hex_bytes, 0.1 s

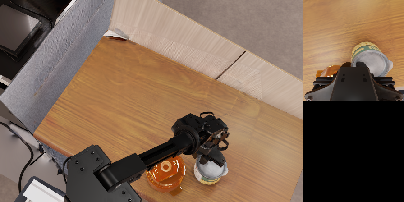R 108 809 253, 0 100 0, 77 0 -64, 8. Camera 870, 0 90 43, 100 0 0

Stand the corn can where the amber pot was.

82D79C7D18067F57BFFFF
